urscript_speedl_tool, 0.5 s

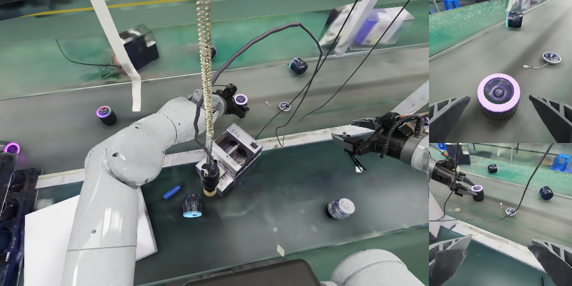R 386 532 335, -43 57 70, 85 -2 53, 79. L 95 668 554, 54 59 60, 74 0 -67, 79. Camera 726, 0 88 48, 100 0 0

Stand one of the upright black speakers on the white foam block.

speedl(in_tool([0.000, 0.000, 0.000, 0.00, 0.00, 0.00]), a=5) # right
rq_move(0) # right
speedl(in_tool([0.000, -0.001, 0.026, 0.02, -0.03, -0.01]), a=5) # left
rq_move(0) # left
